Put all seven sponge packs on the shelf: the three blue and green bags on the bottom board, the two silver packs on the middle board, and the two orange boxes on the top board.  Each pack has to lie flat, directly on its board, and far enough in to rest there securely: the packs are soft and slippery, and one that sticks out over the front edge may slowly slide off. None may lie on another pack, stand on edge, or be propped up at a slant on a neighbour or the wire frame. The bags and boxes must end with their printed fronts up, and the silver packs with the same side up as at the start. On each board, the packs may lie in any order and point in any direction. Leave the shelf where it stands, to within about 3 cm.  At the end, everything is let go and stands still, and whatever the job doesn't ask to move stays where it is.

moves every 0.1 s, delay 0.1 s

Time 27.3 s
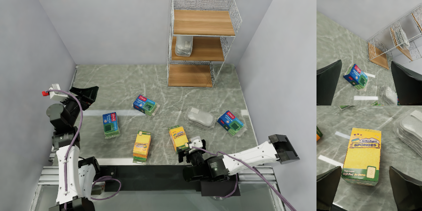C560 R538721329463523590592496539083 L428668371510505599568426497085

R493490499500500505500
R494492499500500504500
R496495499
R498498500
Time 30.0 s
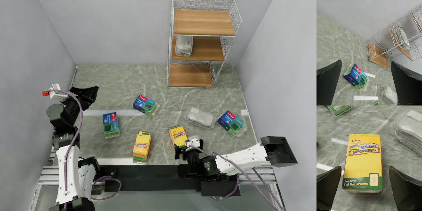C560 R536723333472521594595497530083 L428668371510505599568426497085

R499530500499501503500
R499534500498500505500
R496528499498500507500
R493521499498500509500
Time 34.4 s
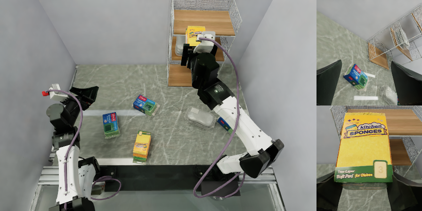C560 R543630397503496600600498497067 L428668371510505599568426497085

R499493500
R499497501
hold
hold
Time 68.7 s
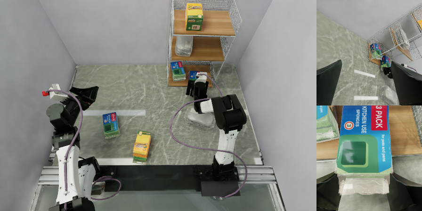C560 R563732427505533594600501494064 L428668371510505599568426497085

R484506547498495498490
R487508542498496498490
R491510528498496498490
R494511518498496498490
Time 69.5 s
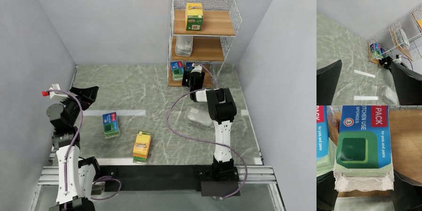C560 R560735445505533594600501495076 L428668371510505599568426497085

R496502503499496499500
R495502503499496499500
R496501503499497499500
R497499503
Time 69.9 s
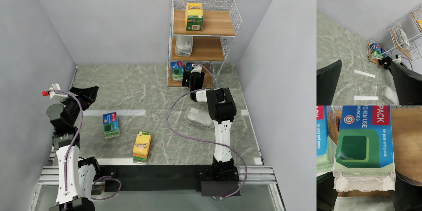C560 R559736445503534594600501497076 L428668371510505599568426497085

R498498502
hold
hold
hold
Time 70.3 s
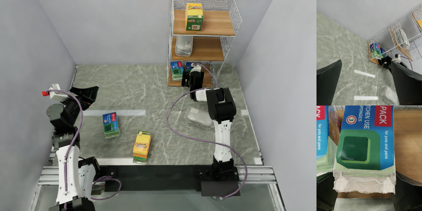C560 R559736446501535594600500498076 L428668371510505599568426497085

R500499493
R500498487
R499495467
R498489450
R500482435500498500508
R499477433500496500508
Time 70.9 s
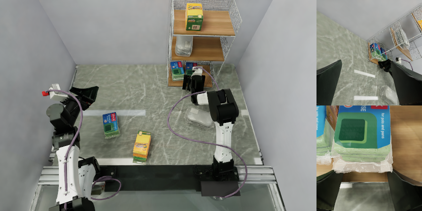C560 R560737436501537593600500499077 L428668371510505599568426497085

R506469430501489502505
R512460429503482504500
R520457425504475506500
R527458422505471506500
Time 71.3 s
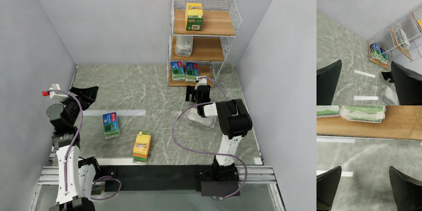C560 R565729410490540591599502510083 L428668371510505599568426497085

R524472416505466504500
R517486409504462502500
R507499411504461502500
R501505415505462502500
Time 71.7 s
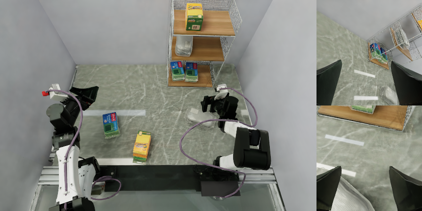C560 R578719390471533590596503529083 L428668371510505599568426497085

R492508426506466503500
R486510434506470505500
R480509449505476506500
R479508461504481507500
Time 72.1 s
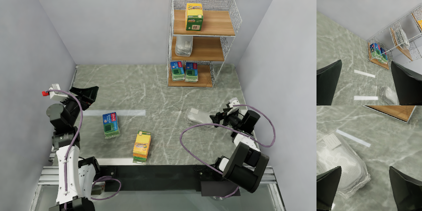C560 R584718371452527584587499550083 L428668371510505599568426497085

R478508473502486506500
R480507481500490506500
R483507485499493505500
R485507488498495505500
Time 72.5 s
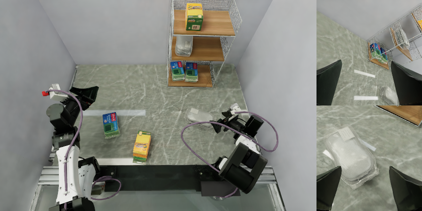C560 R582718366443523579581497559083 L428668371510505599568426497085

R487507489498496505500
R488507489498497505500
R490505491498497504500
R494502494499498503500
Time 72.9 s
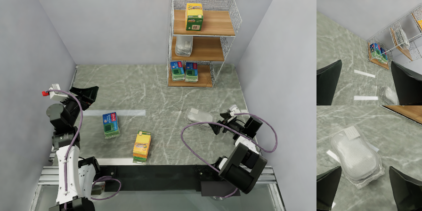C560 R580720364441522577579500561083 L428668371510505599568426497085

R497500498
hold
hold
hold
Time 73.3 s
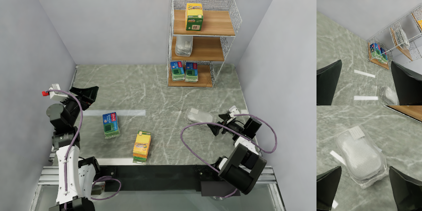C560 R578720363439521576578502562083 L428668371510505599568426497085

hold
R501504500499499500500
R501507500500496500500
R502514500500491500500
R502517500501487499500
R503520502503489498500
R500522501504492497500
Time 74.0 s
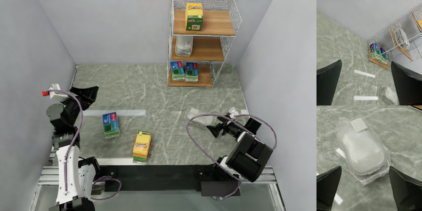C560 R579726362433522571574506567083 L428668371510505599568426497085

R498518499504495497500
R498515501505496497500
R498514503505497498500
R497514504504498498500
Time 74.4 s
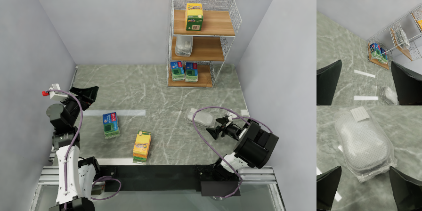C560 R578732362430523568571505571083 L428668371510505599568426497085

R498510504504499499500
R498504507504499498500
R496501509503499499500
R494501510
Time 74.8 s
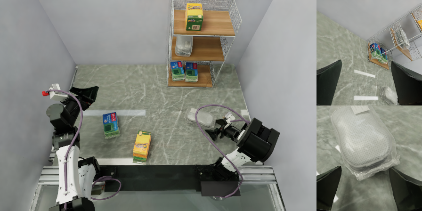C560 R578736362431522569570501571083 L428668371510505599568426497085

R495501508
R496501509
R496501509
R495502508
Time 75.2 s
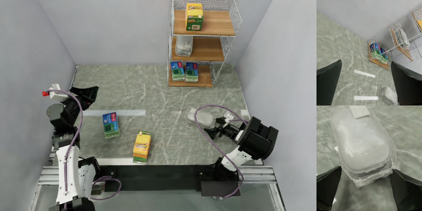C560 R576736364430520568570501572083 L428668371510505599568426497085

R498503506
R501503505
R502503504498502499500
R502504503497502499500
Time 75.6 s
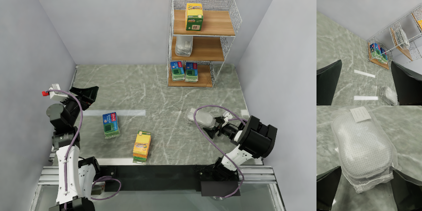C560 R575736365429519568569500572083 L428668371510505599568426497085

R501505502497502499500
R501504502497501499500
R501503501
hold
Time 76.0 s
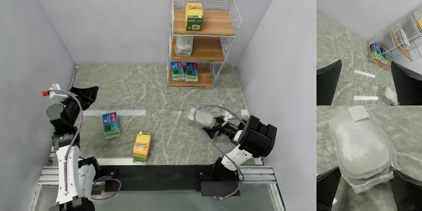C560 R575736365430520568570501572083 L428668371510505599568426497085

hold
hold
R500499502
R501498502
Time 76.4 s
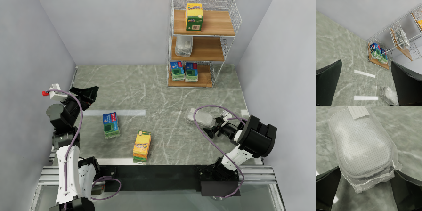C560 R575737365430522568570503571083 L428668371510505599568426497085

R501498502
R501498502
hold
hold
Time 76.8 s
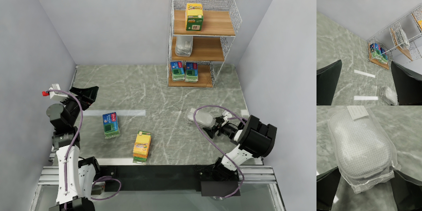C560 R575737365430522568570503571083 L428668371510505599568426497085

hold
R500499501501500500460
R500499501501500500460
R500499501501500500472
R500499500501500500478
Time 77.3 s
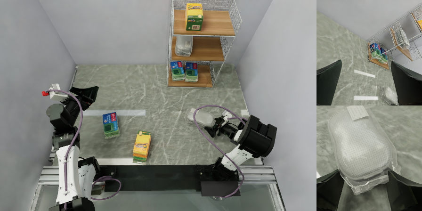C560 R575737365430522568570503571067 L428668371510505599568426497085

R500500500501500500478
R500500500500500500478
hold
hold
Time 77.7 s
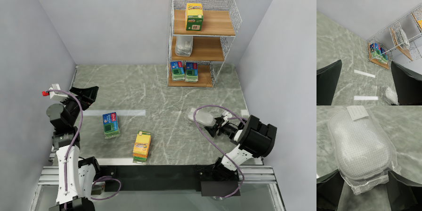C560 R576737366430521568570501571067 L428668371510505599568426497085

R499494499
R499487499
R499469501500502500490
R500454505500503499490
R500441515499512498490
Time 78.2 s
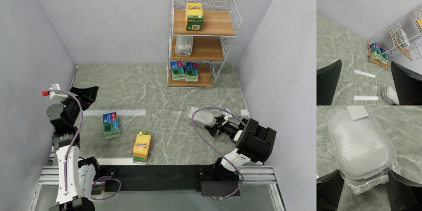C560 R575732366431521569570499571067 L428668371510505599568426497085

R499436522495520499490
R498437528493531502490
R503437534493540505490
R509440538495546507490
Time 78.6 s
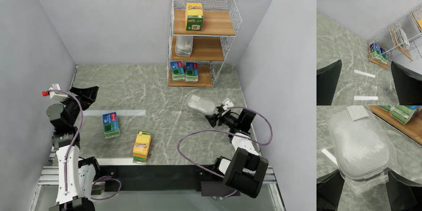C560 R571707374443521579579490560067 L428668371510505599568426497085

R515444538497550509490
R520445537500552509490
R523443535504552508490
R525440532507552506490
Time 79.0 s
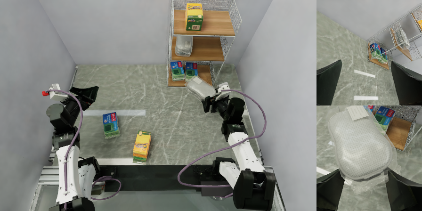C560 R568693383468520593594495534066 L428668371510505599568426497085

R527440529510551505490
R528447523510546504490
R528452517510541503490
R527462510509533503490
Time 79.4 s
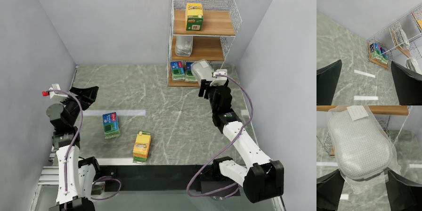C560 R568678392502514599600496499066 L428668371510505599568426497085

R523468505508526502490
R520477501507518502490
R516481499506513502490
R512484499505509502490
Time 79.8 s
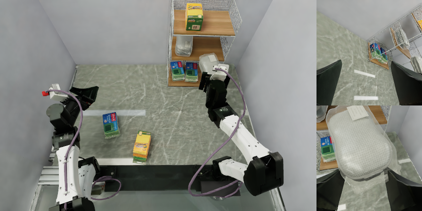C560 R572673395521511597598496479066 L428668371510505599568426497085

R509484499505507502490
R507484500505506502490
R506484500505505502490
R505486500505504502490
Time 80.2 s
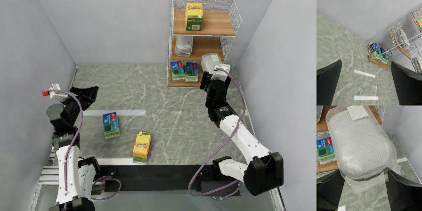C560 R574672394525510596597496475066 L428668371510505599568426497085

R503491500504502502490
R502494500503501501490
R500495500
R500497500
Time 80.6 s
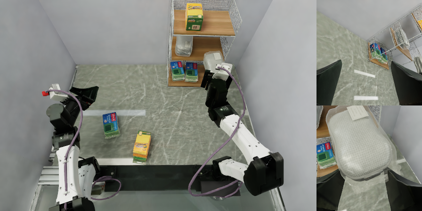C560 R575669394528507596596498472066 L428668371510505599568426497085

R500498500
hold
hold
hold
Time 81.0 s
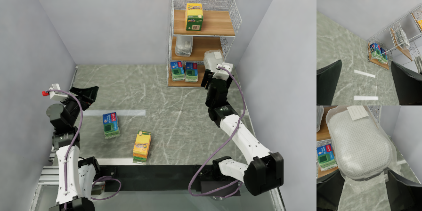C560 R575669395528506596596499472066 L428668371510505599568426497085

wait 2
R501502506498500500490
R502504512
R503505530
R503506546497499500490
R503505559
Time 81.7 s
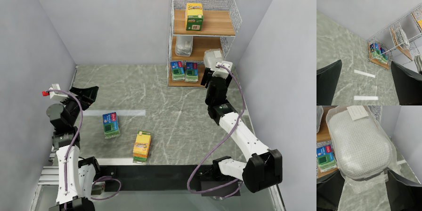C560 R575669398529507595596498471066 L428668371510505599568426497085

R501502564
R500499564
R500497565502498501490
R501499564
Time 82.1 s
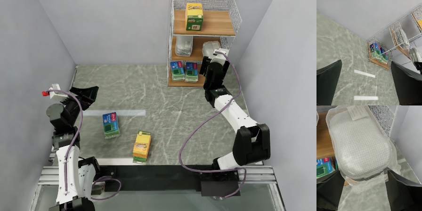C560 R576671418529510595596498471066 L428668371510505599568426497085

R502501564
R502505558
R503508553
R503511537
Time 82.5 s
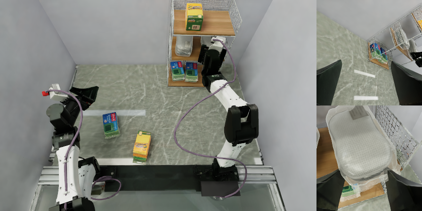C560 R576672437529508595596499471066 L428668371510505599568426497085

R502512524
R503510512499499499519
R503505507500499499519
R503505506499499499517
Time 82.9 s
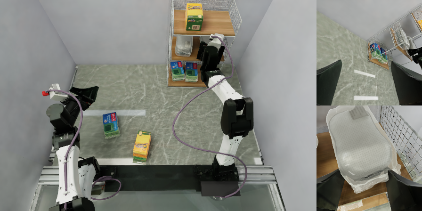C560 R576674444528508596596500472074 L428668371510505599568426497085

R503506506
R503508505
R503508505
R503508504
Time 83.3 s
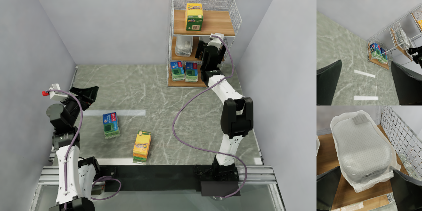C560 R576673444528507596596500472083 L428668371510505599568426497085

R502506502
R501503501
hold
hold
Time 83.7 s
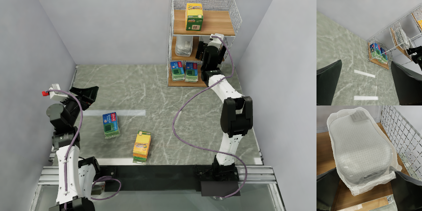C560 R577675445528508596596499472083 L428668371510505599568426497085

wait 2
R498500493
R496499487
R491496469
R487494451
R480487438500500501500
R474480434500501502500
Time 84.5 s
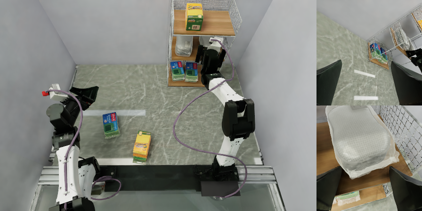C560 R575677438527511596596497474083 L428668371510505599568426497085

R466491432496502503500
R460510430491503504500
R453530426485504505500
R451542424482505506500
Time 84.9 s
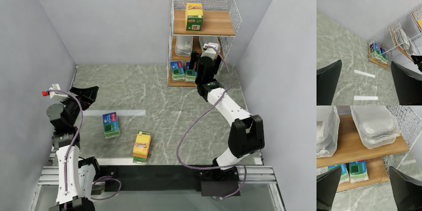C560 R559671417522514597598499478083 L428668371510505599568426497085

R452546422481506505500
R456547421482507504500
R460546420484507503500
R463546420485507502500
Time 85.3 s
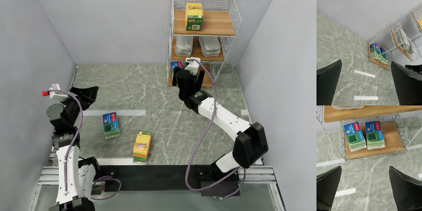C560 R540680399517529594598500482083 L428668371510505599568426497085

R465544420487507501500
R466541422489507500500
R465538425492507499500
R465537427494506498500
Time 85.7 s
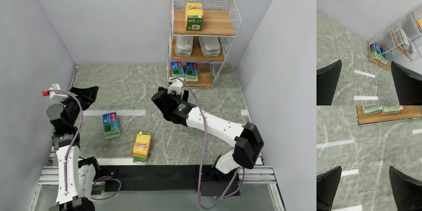C560 R518694372511545589599500487083 L428668371510505599568426497085

R468536428496506497500
R470533429498505498500
R470529431500505498500
R470527432501505499500
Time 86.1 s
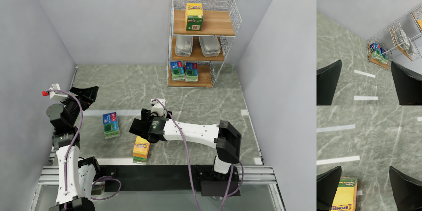C560 R501706348509553584600499491083 L428668371510505599568426497085

R471524437502505499500
R474523440503504499500
R483519449503504498500
R489515458502504498500
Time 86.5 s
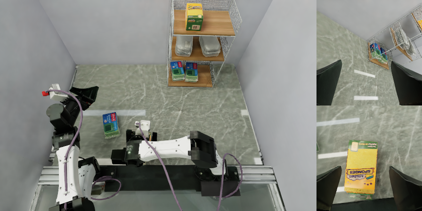C560 R486714331506554584600501491083 L428668371510505599568426497085

R498509472503504497500
R505504482503504497500
R511500492503503496500
R514498497503502495500
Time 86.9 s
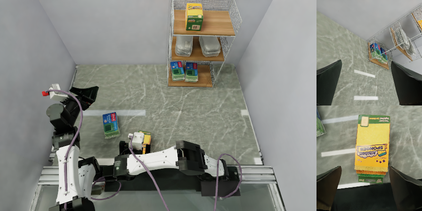C560 R480719321507555583599504489083 L428668371510505599568426497085

R514497499504502495500
R513497500504501495500
R513497500504501495500
R512498500504500494500
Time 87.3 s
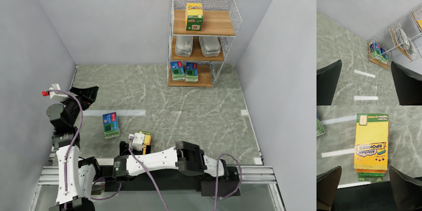C560 R480719320508555583599505487083 L428668371510505599568426497085

R511498500504500494500
R509498500503499495500
R506498502503499496500
R503497503503499498500
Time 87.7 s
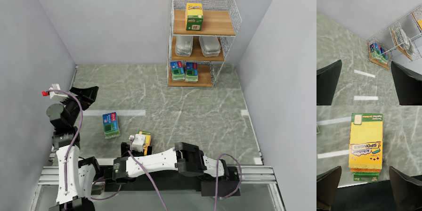C560 R483719319510554583599501487083 L428668371510505599568426497085

R502498503
R501499503
hold
hold
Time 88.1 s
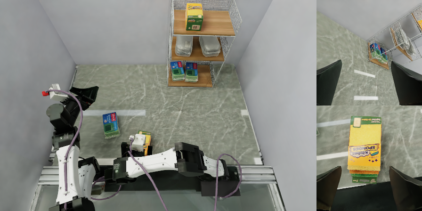C560 R483718320511552585599500488083 L428668371510505599568426497085

hold
hold
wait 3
R499503503499501501500
R499507507499503501500
